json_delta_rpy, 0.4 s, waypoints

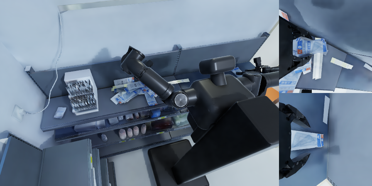R 395 -703 20, 71 6 -71, 7 -100 -2, 103. L 462 231 47, 16 -41 -90, -91 -40 2, 64. Camera -367 512 1027, 59 -14 -80, -23 -97 0

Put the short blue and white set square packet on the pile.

{"right": {"position": {"x": -50.3, "y": 26.5, "z": 92.6}, "rotation": {"roll": 0.0, "pitch": -0.2, "yaw": 0.1}}, "left": {"position": {"x": -63.0, "y": -0.4, "z": 91.3}, "rotation": {"roll": -0.1, "pitch": 0.0, "yaw": 0.0}, "grip": 0.51}}
